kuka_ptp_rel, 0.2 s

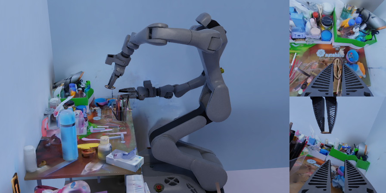R joints -108 -5 1 -106 -19 24 -4, 487 -209 113, 99 11 3, 9 -92 37, 41. L joints -34 24 110 -103 -166 1 52, 562 -114 205, 40 -29 -87, -4 -95 30, 25. Camera 556 1842 838, -10 -93 -34, -99 11 0

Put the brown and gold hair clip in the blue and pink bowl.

R: GRIP(41.7)
L: PTP_REL {A1 2.39, A2 -3.47, A3 -0.61, A4 2.45, A5 -0.41, A6 -3.10, A7 -0.63}
L: GRIP(20.6)
